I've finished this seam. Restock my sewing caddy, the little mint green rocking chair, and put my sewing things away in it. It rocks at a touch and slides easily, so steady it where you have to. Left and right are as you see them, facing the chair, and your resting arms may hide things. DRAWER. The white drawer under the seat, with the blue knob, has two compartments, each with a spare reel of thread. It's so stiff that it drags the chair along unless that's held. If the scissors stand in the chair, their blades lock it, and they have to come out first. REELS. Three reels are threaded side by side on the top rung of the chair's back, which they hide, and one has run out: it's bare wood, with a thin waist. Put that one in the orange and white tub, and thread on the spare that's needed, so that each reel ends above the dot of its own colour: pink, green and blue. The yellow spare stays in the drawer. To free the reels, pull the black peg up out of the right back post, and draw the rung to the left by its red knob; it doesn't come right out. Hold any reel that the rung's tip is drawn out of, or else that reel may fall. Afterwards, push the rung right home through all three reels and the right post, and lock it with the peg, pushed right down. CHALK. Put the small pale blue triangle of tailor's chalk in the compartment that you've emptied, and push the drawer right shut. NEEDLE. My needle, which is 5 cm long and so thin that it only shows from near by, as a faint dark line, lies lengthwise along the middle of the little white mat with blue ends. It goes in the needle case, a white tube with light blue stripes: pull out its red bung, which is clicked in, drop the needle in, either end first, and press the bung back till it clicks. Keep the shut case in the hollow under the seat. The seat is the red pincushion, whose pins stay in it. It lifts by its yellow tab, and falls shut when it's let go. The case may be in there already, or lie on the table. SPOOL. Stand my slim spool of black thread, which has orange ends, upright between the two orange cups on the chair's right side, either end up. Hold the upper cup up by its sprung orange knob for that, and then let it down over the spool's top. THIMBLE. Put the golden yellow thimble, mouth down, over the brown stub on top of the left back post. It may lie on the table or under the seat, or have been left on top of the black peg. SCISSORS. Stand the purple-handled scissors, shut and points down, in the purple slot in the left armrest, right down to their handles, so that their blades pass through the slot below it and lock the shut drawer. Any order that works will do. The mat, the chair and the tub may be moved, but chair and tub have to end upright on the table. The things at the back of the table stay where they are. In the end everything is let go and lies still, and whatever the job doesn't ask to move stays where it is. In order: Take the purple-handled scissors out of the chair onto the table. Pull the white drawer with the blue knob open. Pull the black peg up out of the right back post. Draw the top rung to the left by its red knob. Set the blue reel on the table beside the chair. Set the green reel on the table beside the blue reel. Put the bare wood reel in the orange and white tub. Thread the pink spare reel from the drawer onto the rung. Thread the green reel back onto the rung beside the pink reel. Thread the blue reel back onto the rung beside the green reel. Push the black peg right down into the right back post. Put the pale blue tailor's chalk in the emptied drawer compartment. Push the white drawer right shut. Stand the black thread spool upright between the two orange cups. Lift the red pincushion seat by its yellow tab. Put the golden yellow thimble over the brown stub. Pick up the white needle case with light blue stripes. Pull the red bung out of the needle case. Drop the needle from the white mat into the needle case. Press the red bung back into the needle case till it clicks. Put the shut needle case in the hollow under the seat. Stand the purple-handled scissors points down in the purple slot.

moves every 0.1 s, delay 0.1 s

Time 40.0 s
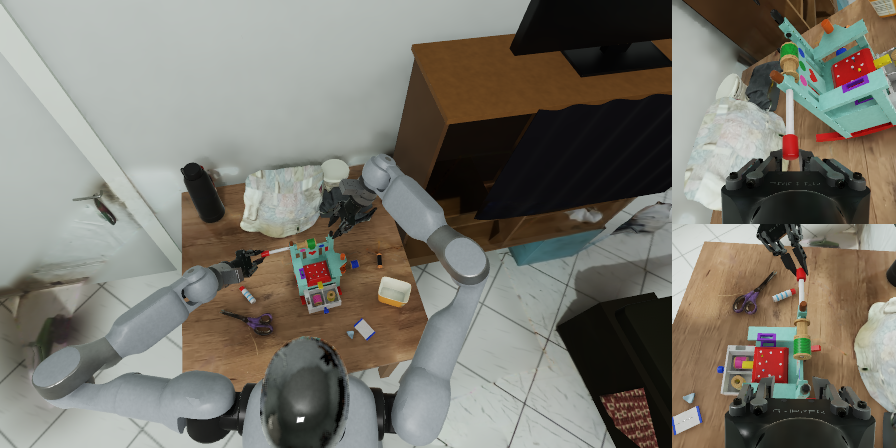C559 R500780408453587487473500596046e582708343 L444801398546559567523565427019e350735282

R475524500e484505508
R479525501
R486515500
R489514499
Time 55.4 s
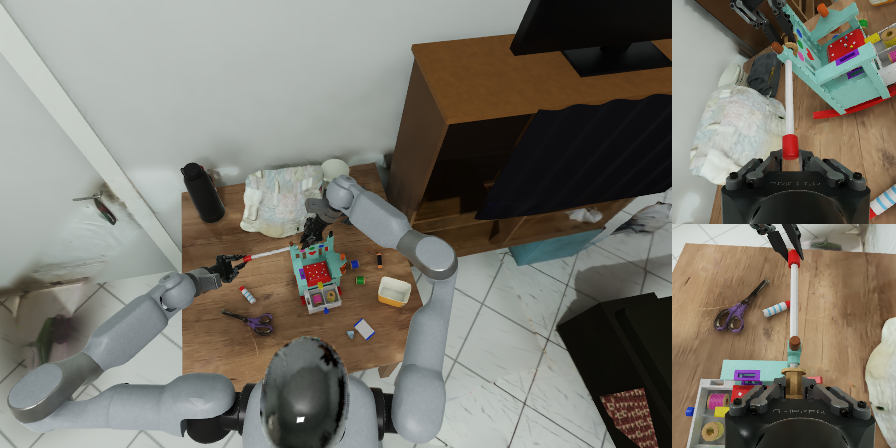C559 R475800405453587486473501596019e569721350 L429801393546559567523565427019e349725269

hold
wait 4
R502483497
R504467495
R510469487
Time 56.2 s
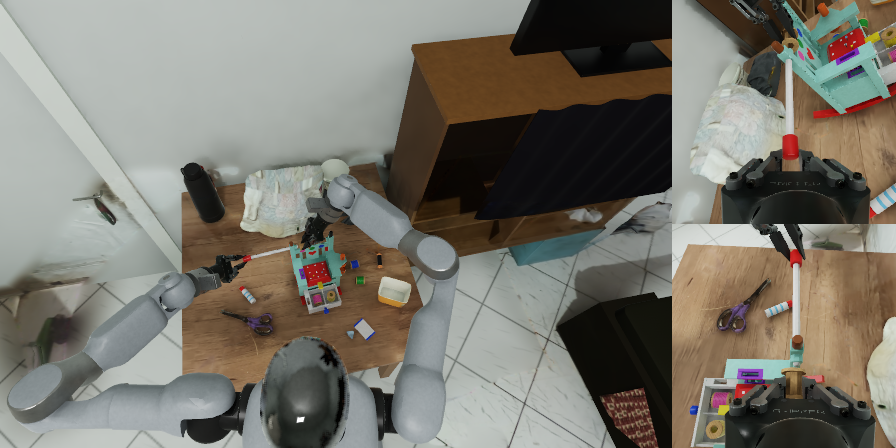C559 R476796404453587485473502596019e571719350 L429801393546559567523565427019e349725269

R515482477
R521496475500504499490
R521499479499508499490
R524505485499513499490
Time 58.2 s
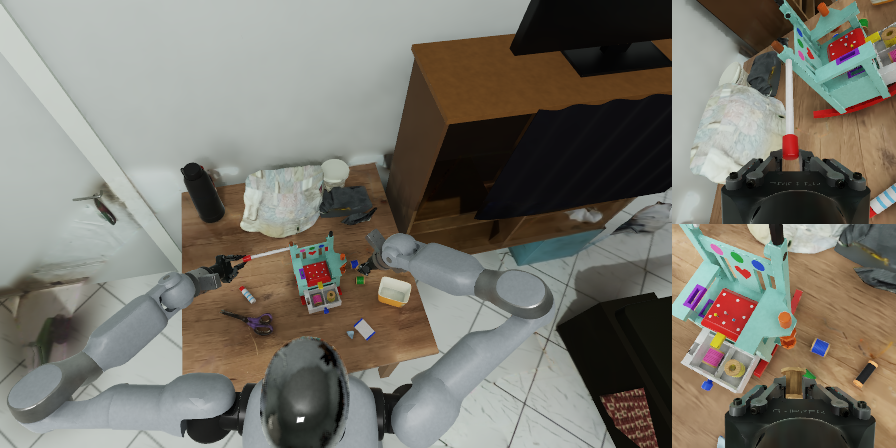C559 R528810388472593525576506565019e609699319 L429801393546559567523565427019e349725269

R530513493498518496490
R530513493498519497490
R528513492498519498490
R528513493498519498490e498493497
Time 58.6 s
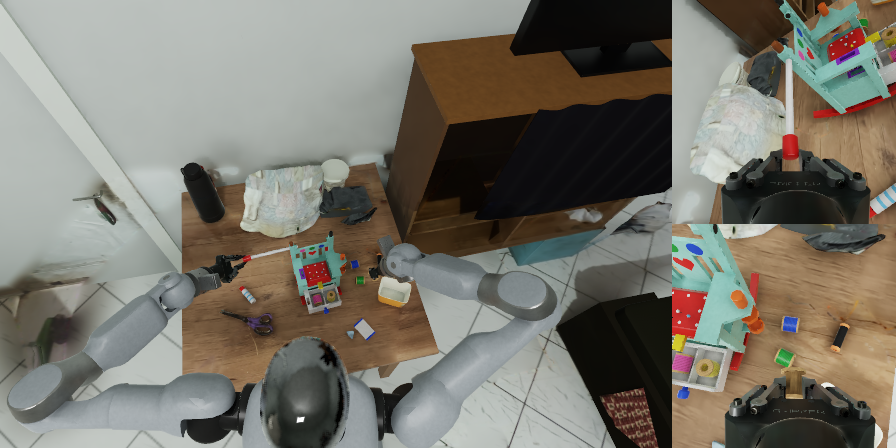C559 R541816385483594529592505538019e609695316 L429801393546559567523565427019e349725269

R528514493498518497490e496493499
R528512494498517497490
R522510493498514498490
R517509494499511498490
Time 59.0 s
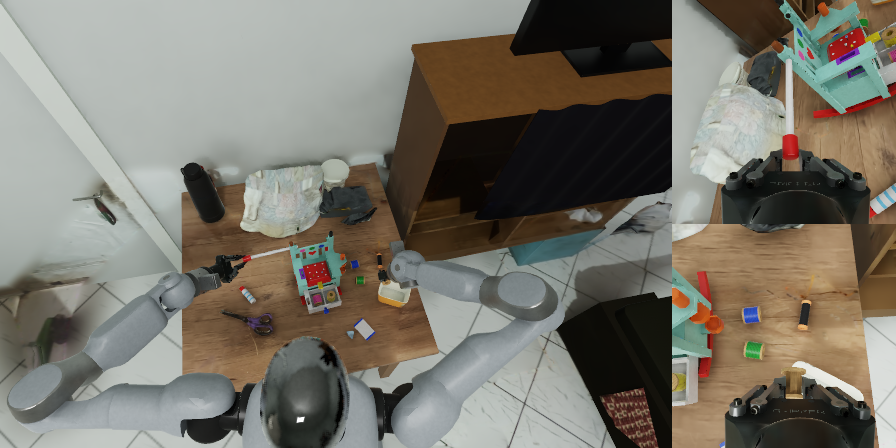C559 R551821384494595530599502513019e609694315 L429801393546559567523565427019e349725269

R509506495499506499490
R507506495499505500490
R509505496499506499490
R510506496498506499490
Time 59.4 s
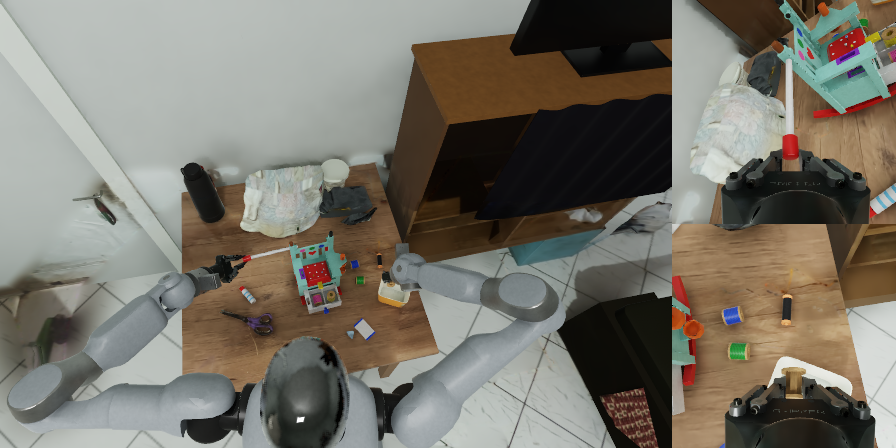C559 R555823383498595530600501503019e610694315 L429801393546559567523565427019e349725269

R507504497499505500490e508511497
R507504498500505499490e509513496
R504503499500504500490
R502502498499503500490
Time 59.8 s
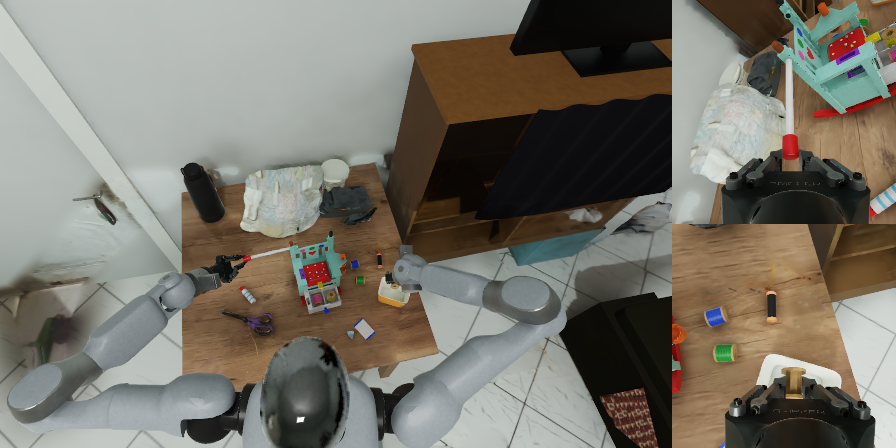C559 R559825382502596529600500495019e612698314 L429801393546559567523565427019e349725269

R505502498499504500490
R504501500e506509497
R502501500e506509497
hold
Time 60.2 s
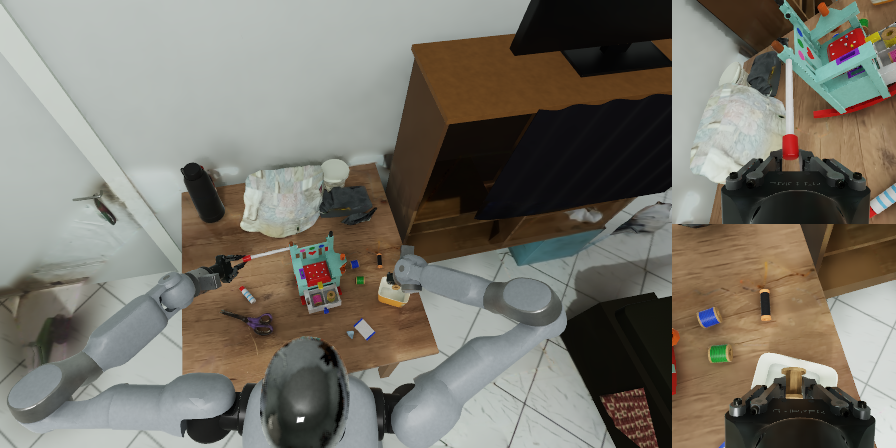C559 R561826381503596528600500490019e613700314 L429801393546559567523565427019e349725269

hold
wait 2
R501511499
R501523499
R501529497
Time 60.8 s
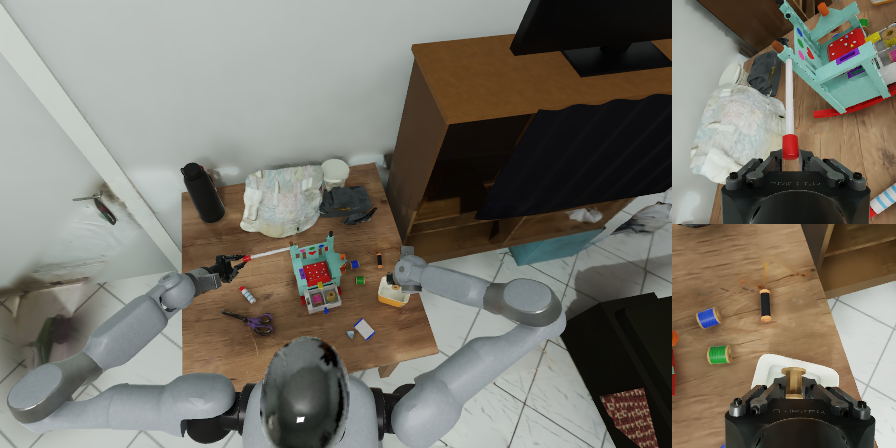C559 R561828382503596529600500491019e614702314 L429801393546559567523565427019e349725269

R501526498e502521508
R501521498e504521505
R499512499
R500509500
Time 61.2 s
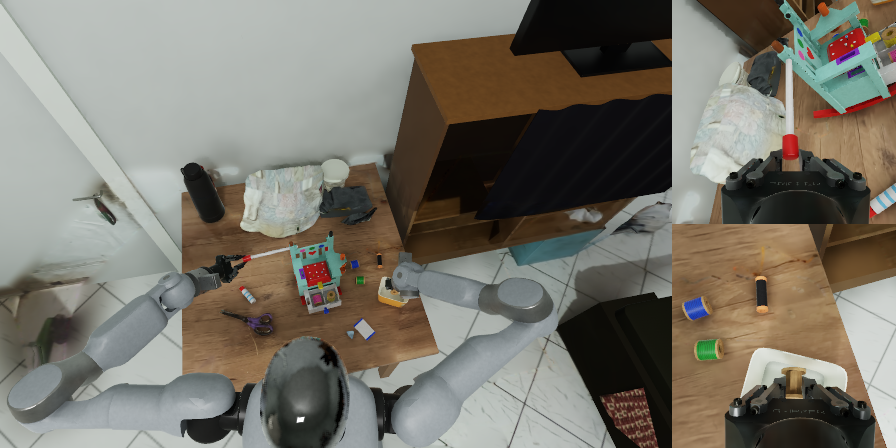C559 R561838381503596528600500491019e614708317 L429801393546559567523565427019e349725269

R500509502
R499510500
R499508500
R499507500e502509501
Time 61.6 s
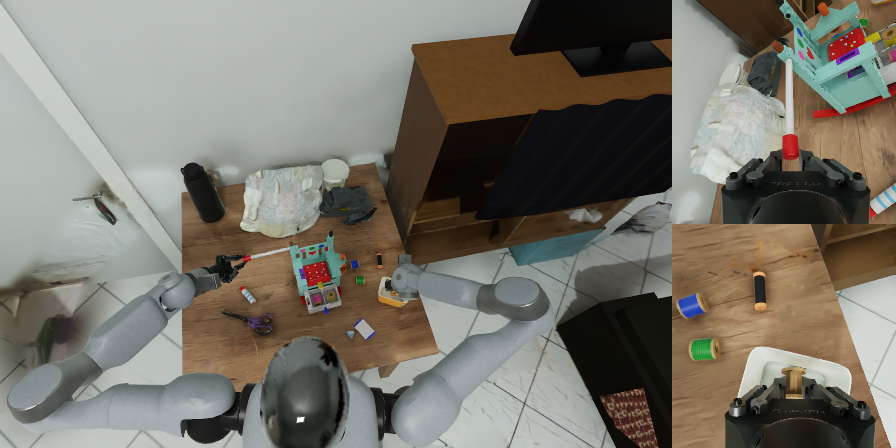C559 R561841381503596528600500491019e614711319 L429801393546559567523565427019e349725269

R500506500e503510500
R500506499
R500506500
R499504501
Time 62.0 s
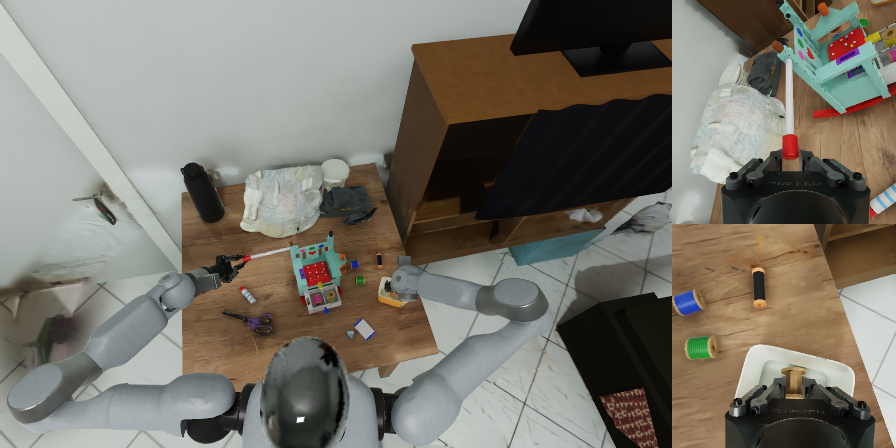C559 R561844381503596528600500491019e614713319 L429801393546559567523565427019e349725269

R499502501500500500514
R499501501501500500511
R499500500501500500509
R498500499
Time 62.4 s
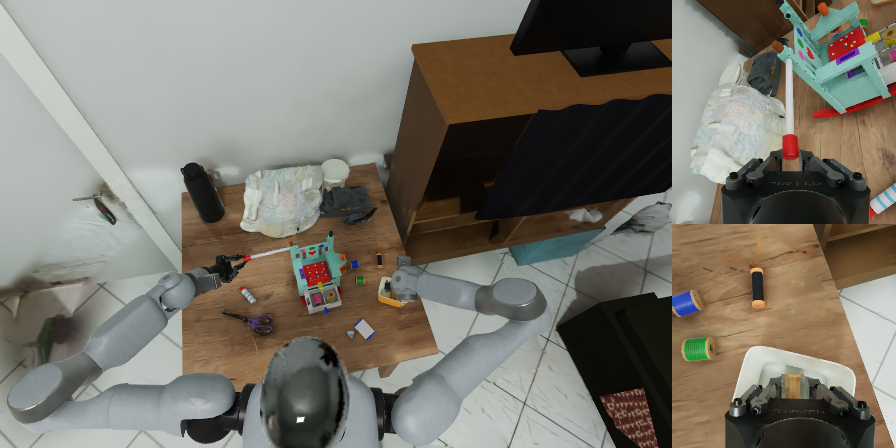C559 R561844381503596528600499490027e614714320 L429801393546559567523565427019e349725269

R499500498
hold
hold
hold
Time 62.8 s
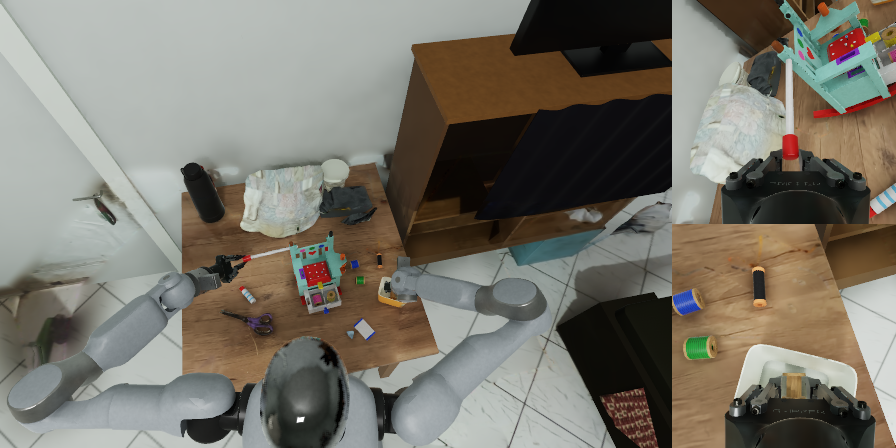C559 R561844381503596528600500491028e614713319 L429801393546559567523565427019e349725269

hold
R500481500
R500462501
R494456503
R489461502e509495484
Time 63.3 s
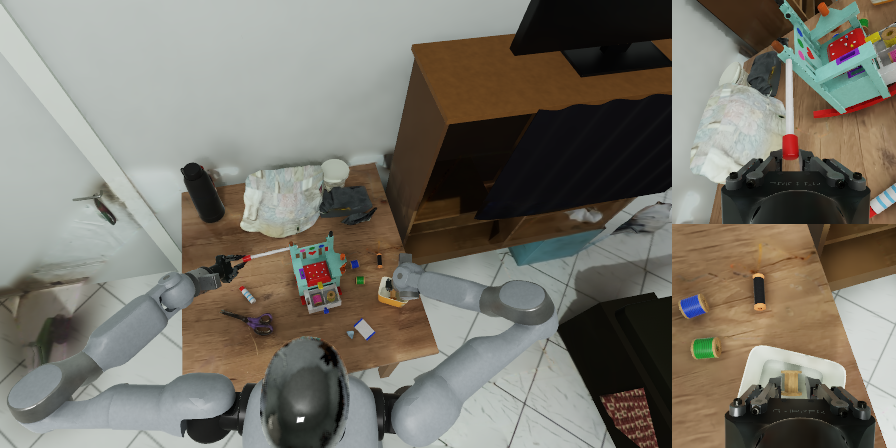C559 R561836380504596528599499490028e616710316 L429801393546559567523565427019e349725269

R479477497502497501500e506504493
R471489496504495501500
R467500490503494500500
R464501490503494501500
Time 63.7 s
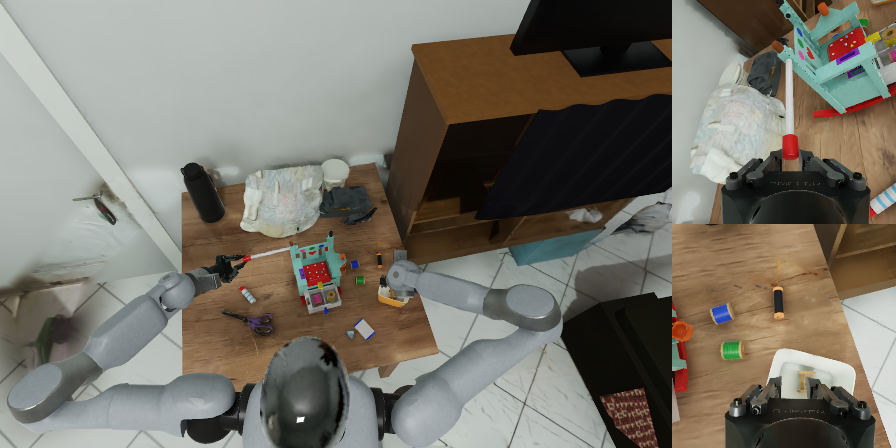C559 R553827380502595532600500494028e617710314 L429801393546559567523565427019e349725269

R464503490503494501500e493512514
R464503490503494500500e492514515
R462503490502494501506
R462502490503493501506
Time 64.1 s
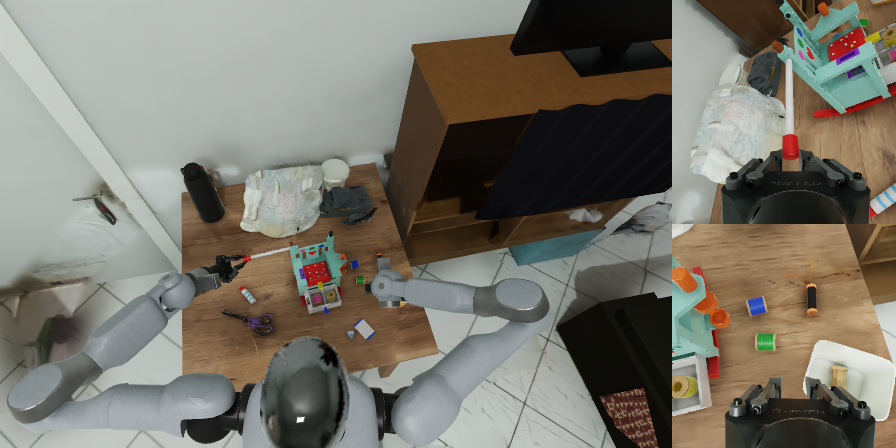C559 R540828376499593536600500501029e613713320 L429801393546559567523565427019e349725269

R464502491503494500500
R464503489502494500500
R463502491503494501500e485516519
R464503491503494501500e485519518
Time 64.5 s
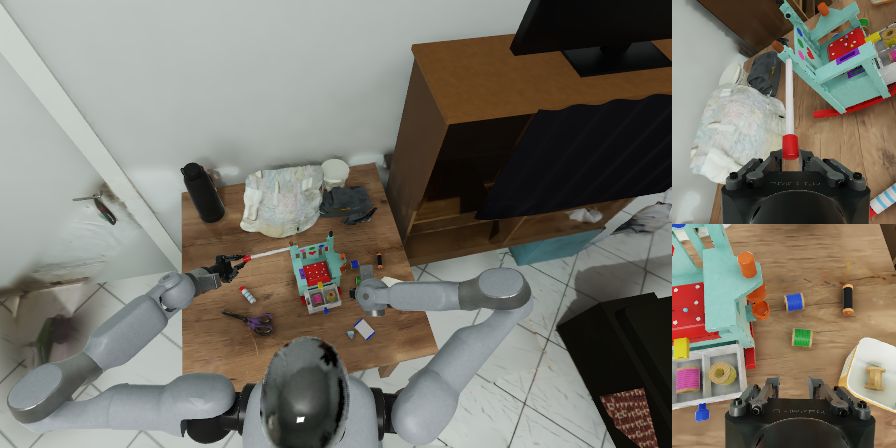C559 R526829373496592540600500509034e606715329 L429801393546559567523565427019e349725269

R463504489503495501500
R463502490503494501500
R463502489503494501500
R464502491503494500500
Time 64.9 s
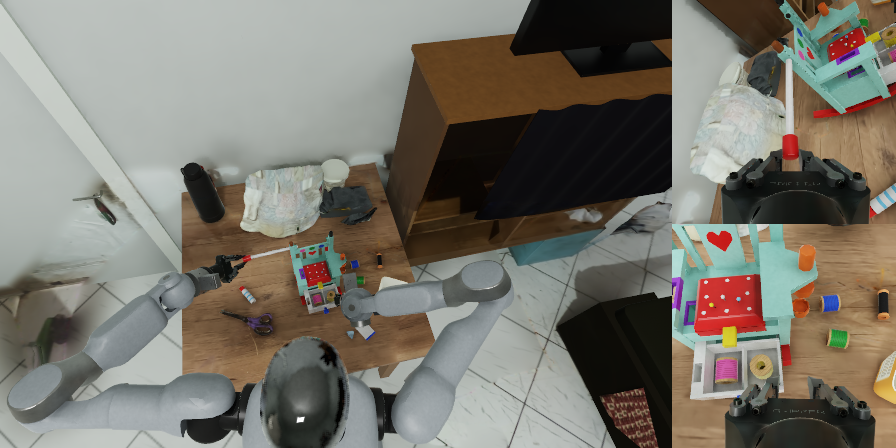C559 R513830370492589544599501516034e598720336 L429801393546559567523565427019e349725269

R466503490502494500500e478517517
R471502493502496501500e483518512
R477502495502497501500
R486500498
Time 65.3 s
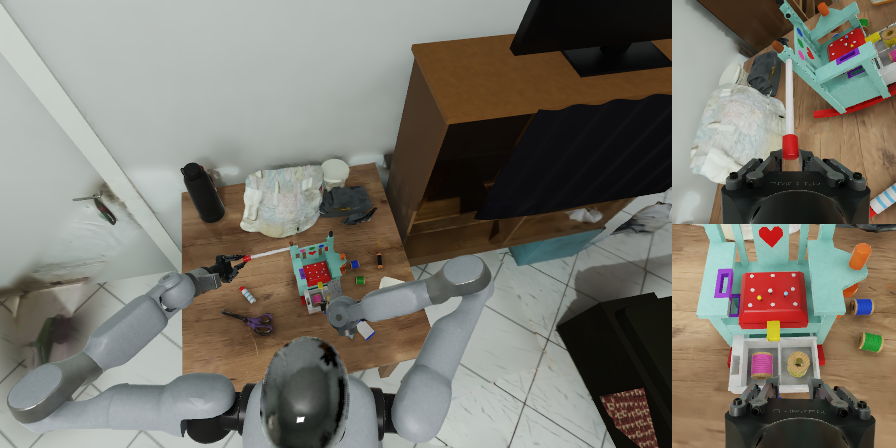C559 R502831367490588546598500522034e590724342 L429801393546559567523565427019e349725269

R489500499
R488501499501499500500
R487501498
R490501499501498501500
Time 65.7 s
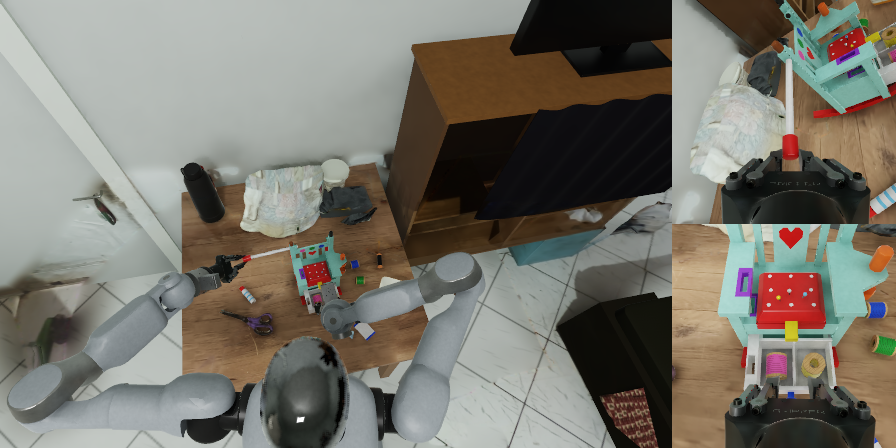C559 R497831366489587547597500524034e586726344 L429801393546559567523565427019e349725269

R492500500
R493501499
R493501498501499500500
R493500499
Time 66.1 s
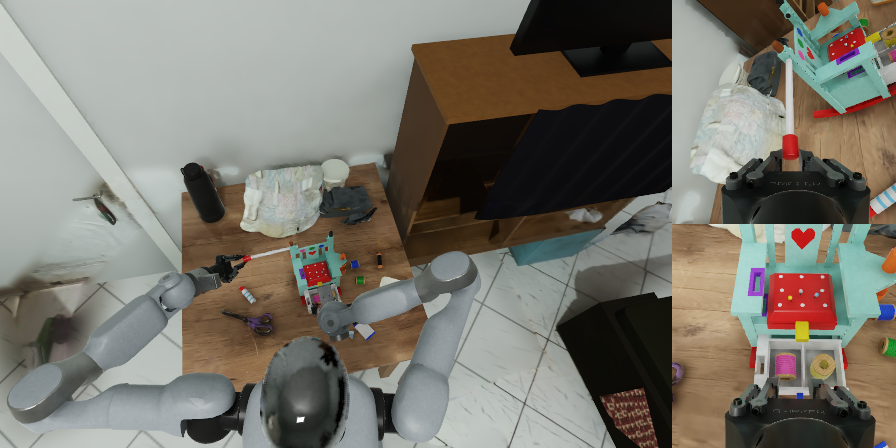C559 R494831365487587548597500526034e584727346 L429801393546559567523565427019e349725269

R494500499
R496501499
R498500500
R499500501
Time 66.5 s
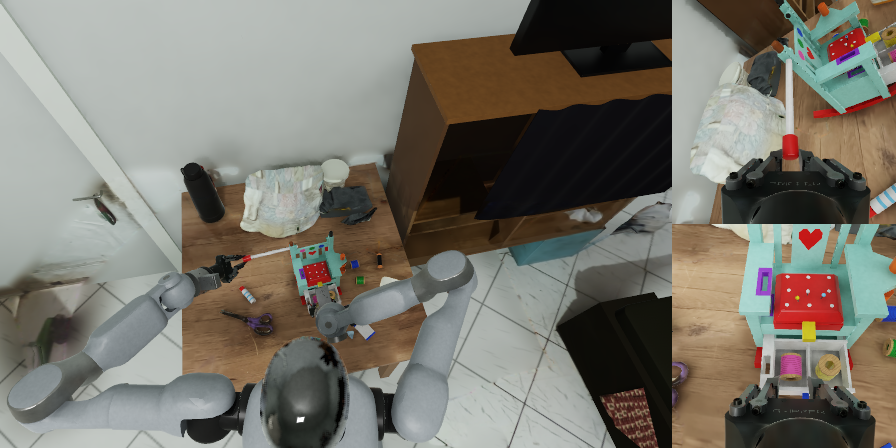C559 R492831364487586549596500527034e582727346 L429801393546559567523565427019e349725269

hold
hold
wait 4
R498507504
R497513507
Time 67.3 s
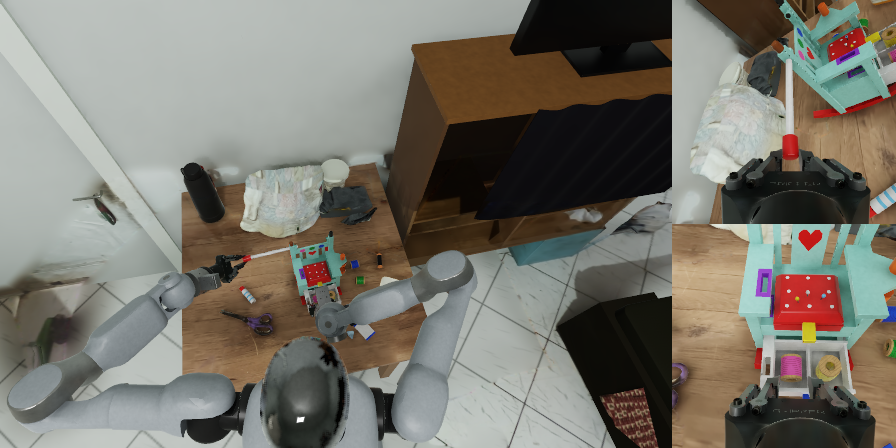C559 R491832365486586549596500526034e581728347 L429801393546559567523565427019e349725269

R498514508
R500509504
R500507504
R499508504
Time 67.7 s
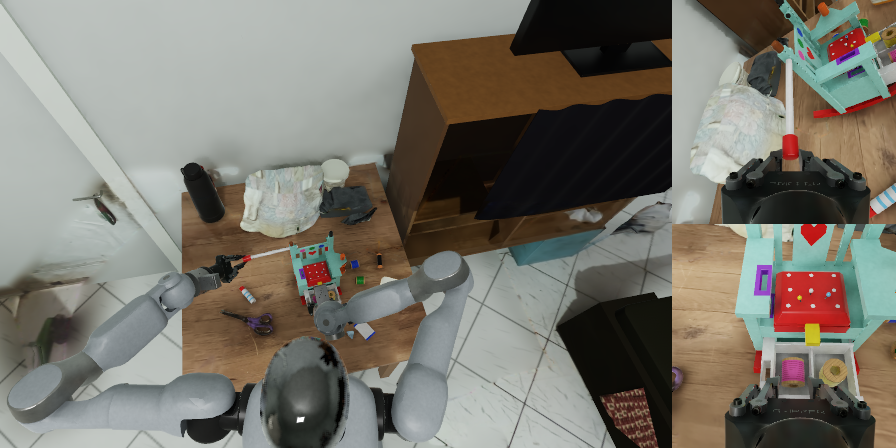C559 R490835367487586549596500526034e580730347 L429801393546559567523565427019e349725269

R500508504e501511499
R500507503e502511499
R500506503
R499505504
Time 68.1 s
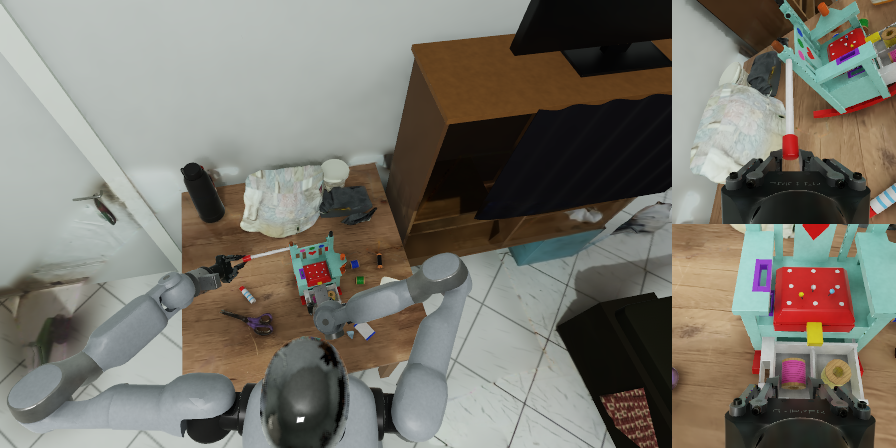C559 R490838368487586548596500527034e580733347 L429801393546559567523565427019e349725269

R499505504
R500503502
R500502501500500500467
R500502500500500500467
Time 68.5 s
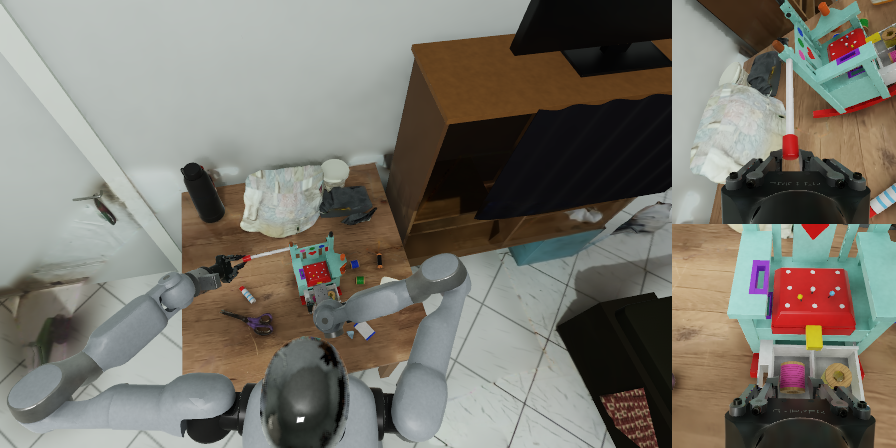C559 R490839370487586549597500526032e580734347 L429801393546559567523565427019e349725269

R500502500500500499472e502506499
R500501500500500499472e502506499
R500501500500500500472
hold
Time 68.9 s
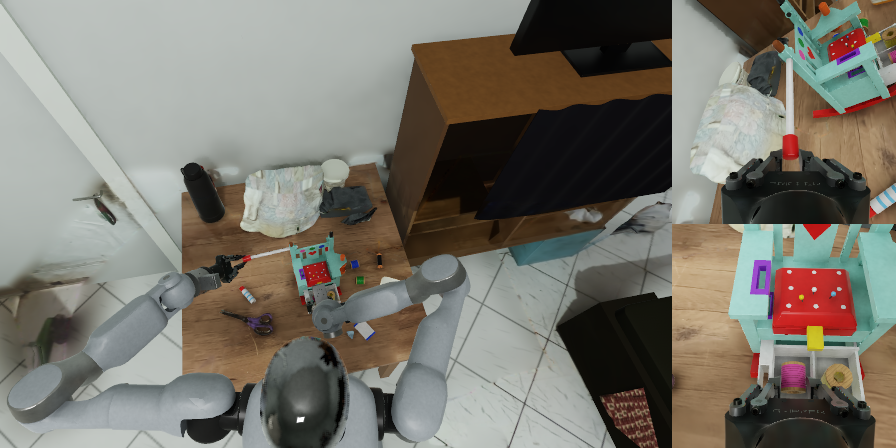C559 R490840370487586549597499526030e580735347 L429801393546559567523565427019e349725269

hold
hold
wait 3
R501482499
R501464498
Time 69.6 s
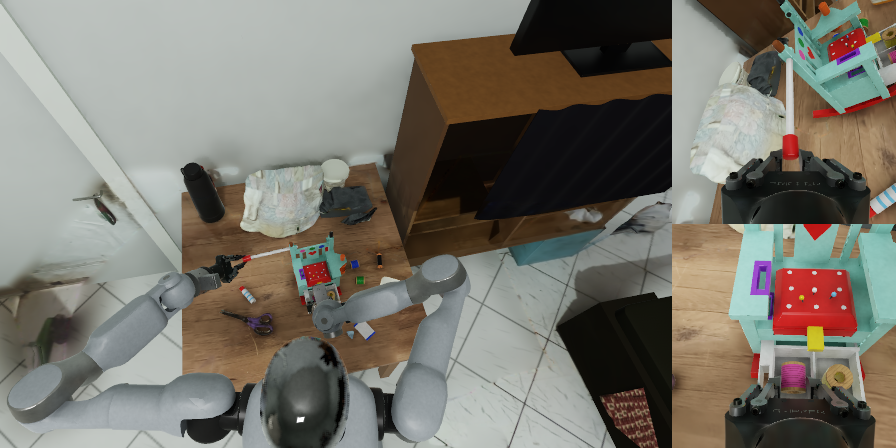C559 R490839369487587548597499526030e581735347 L429801393546559567523565427019e349725269

R495456505501495501490
R493462508501489501490e519481491
R495470512501485501490e523484488
R494474514501483502490
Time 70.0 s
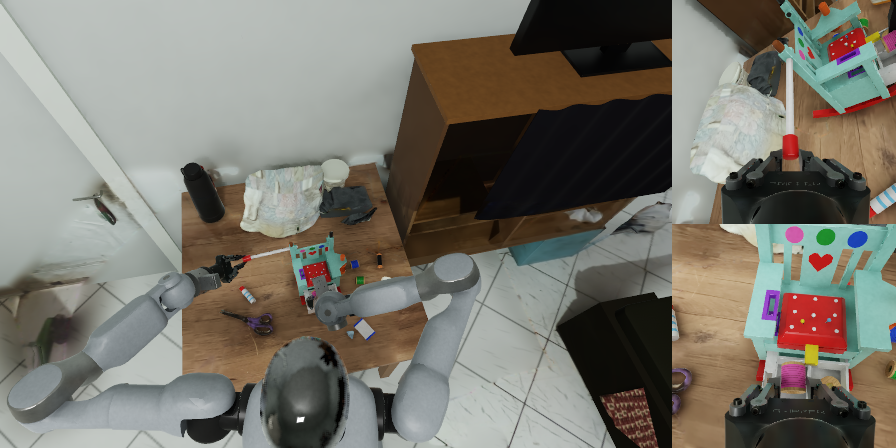C559 R489826370482587546593499537030e586727344 L429801393546559567523565427019e349725269

R496475516502483501490
R497475517502483500490
R497476517501482500490
R497476519502483501490
